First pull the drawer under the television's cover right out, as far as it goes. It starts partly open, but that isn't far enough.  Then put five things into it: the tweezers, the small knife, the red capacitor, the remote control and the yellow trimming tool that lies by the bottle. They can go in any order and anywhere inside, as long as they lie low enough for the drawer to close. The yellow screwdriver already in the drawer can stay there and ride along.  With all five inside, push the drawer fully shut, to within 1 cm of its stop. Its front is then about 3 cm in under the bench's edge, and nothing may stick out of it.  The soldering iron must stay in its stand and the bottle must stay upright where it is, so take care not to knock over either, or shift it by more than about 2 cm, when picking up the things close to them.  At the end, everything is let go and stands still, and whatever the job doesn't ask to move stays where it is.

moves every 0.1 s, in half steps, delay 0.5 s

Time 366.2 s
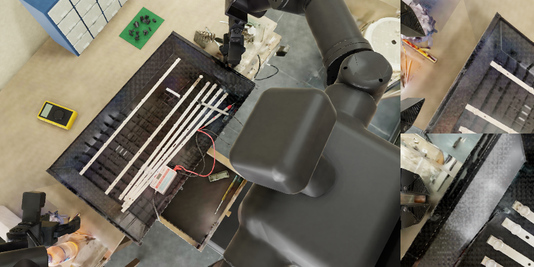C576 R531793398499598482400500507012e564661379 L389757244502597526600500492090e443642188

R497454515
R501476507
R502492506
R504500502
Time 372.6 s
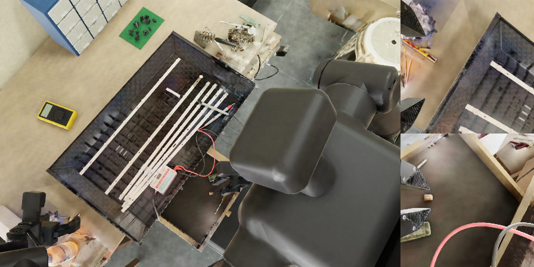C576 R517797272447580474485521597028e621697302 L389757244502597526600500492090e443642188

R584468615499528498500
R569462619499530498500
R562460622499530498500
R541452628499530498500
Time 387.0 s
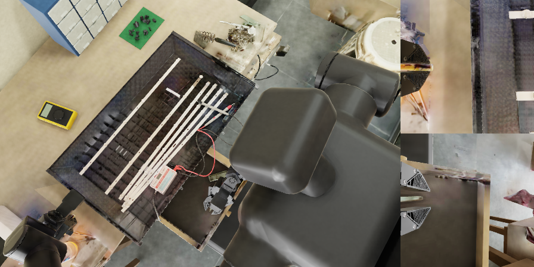C576 R509801251467582453417499555024e601707311 L384780241489599509578514438011e440653204

R608466590503522497500 L526464510501498502490
R600464596504524499500 L546434522505496509490
R597466602504524499500 L558414528508494514490
R589464608504526499500 L582412522513492516490
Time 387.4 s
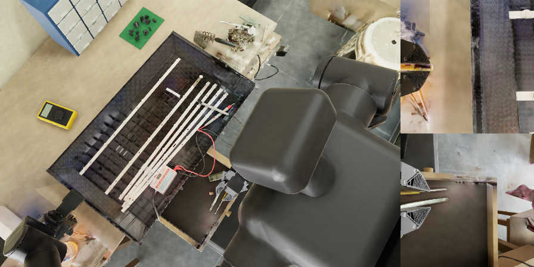C576 R522790265462582456422497562024e618698320 L384780241489599509578514438011e440652203

R584464615506528498500 L589420506513490520490
R568462620505528496506 L606448476511488517490
R558464623505528496506 L611466460511486514490
R540464632507530499506 L617482447509484505490
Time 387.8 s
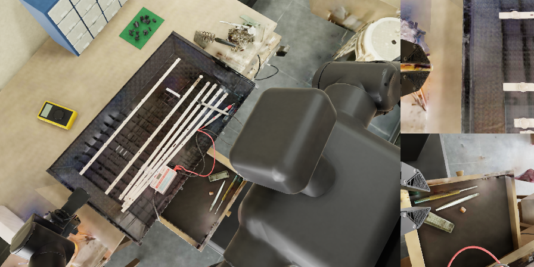C576 R541783284455582465433495574024e635679329 L391772243485599508579517440011e441645195

R531466631506530498500 L620488445507484499490
R518468637506532501500 L617496445506482498490
R507470640506534501500 L623502445505482496490
R499476642507534499500 L624514450505482496490
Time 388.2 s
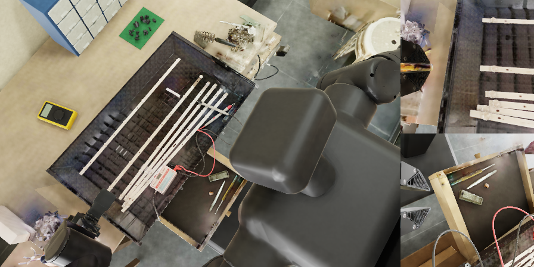C576 R554775308449583477450493587026e643658338 L409759240471595513579532448011e450639176

R488478645507534499500 L629526453505482496490
R480482644508534501500 L629546466503482495490
R474484647510532502500 L625558477505482493490
R471488646507532502500 L595564501504486499490e574600487
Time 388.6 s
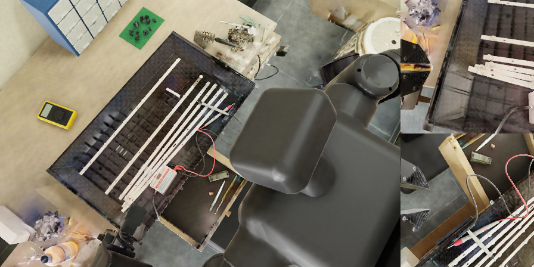C576 R558768334445583491471491595030e646647337 L431757229467594513584535459011e464645159

R470492647507532502500e478558515 L597578522507482499490e610630486
R465498648508530504500e470566524 L610594545509480492490e604638509
R463502645508530504500 L602594557508482488490
R464510644507530502500 L583584556502486486490
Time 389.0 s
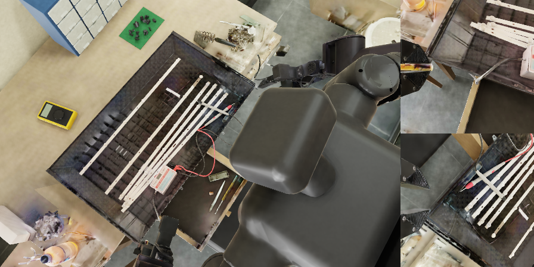C576 R556765361446584507495488599030e647649335 L456764220468594512590534471011e474651153

R460512642505528503500 L588582558497486480490
R462518641505526503500 L586570569494488479490
R460522639506524501500 L588562575492488481490
R458526636506524501500 L570562575497492487490
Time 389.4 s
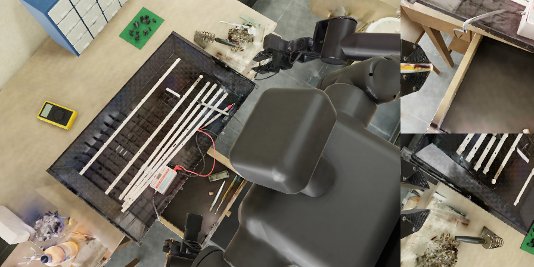C576 R552765389449583522517484597030e643660339 L476779222469595510593532482011e489672154

R454526637505522503500e403564545 L550566562498496491490
R453528627504518502500 L519556533
R450530614503516503500 L501544520
R456520586503512503500 L491524505
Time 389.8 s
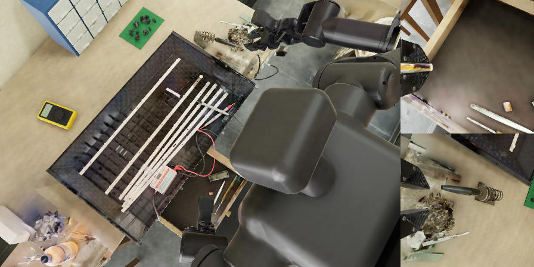C576 R546770417454582534536482591030e631671348 L494795232481598503598519490011e500691165

R465514559501508504500 L497510500
R478504528
R489500509
R496500501
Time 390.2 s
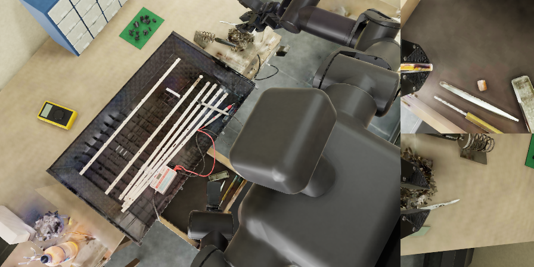C576 R540777442460581543549479585030e614681357 L502807242487599501599513492011e506701177

hold
hold
R497502497
R497502497
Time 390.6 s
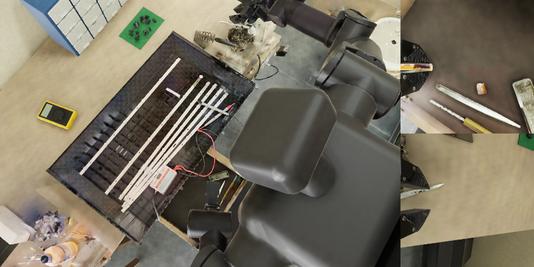C576 R535779452461580545553479582030e602685361 L501809242486599501599514492011e505702178

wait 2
R488518502 L500500500500500500514
R478532505 L500500500500500500514
R475542504 L500500500500500500512
R478542508 L500500500500500500506
R485536507
R488526504
